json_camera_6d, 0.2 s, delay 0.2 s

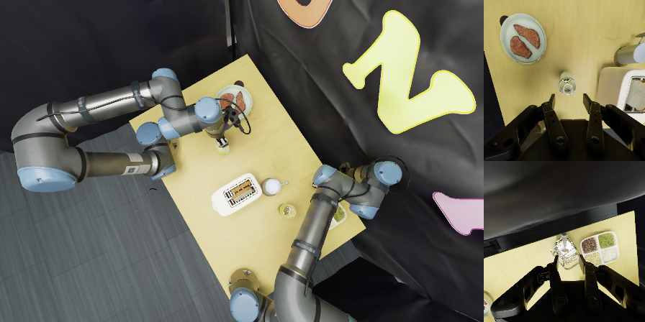R 458 82 969, -1 15 99, 26 96 -14, 46. L -100 -104 928, 0 16 99, 51 85 -14, 61. Camera 1158, 0 -15 -99
{"right": {"position": [0.458, 0.082, 0.969], "rotation": [0.967, -0.253, 0.044, 0.256, 0.957, -0.139], "gripper": 0.046}, "left": {"position": [-0.100, -0.104, 0.928], "rotation": [0.857, -0.509, 0.079, 0.515, 0.846, -0.137], "gripper": 0.061}}

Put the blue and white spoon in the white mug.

{"right": {"position": [0.484, 0.066, 0.980], "rotation": [0.962, -0.270, 0.048, 0.274, 0.952, -0.138], "gripper": 0.045}, "left": {"position": [-0.100, -0.104, 0.928], "rotation": [0.857, -0.510, 0.078, 0.516, 0.846, -0.137], "gripper": 0.060}}
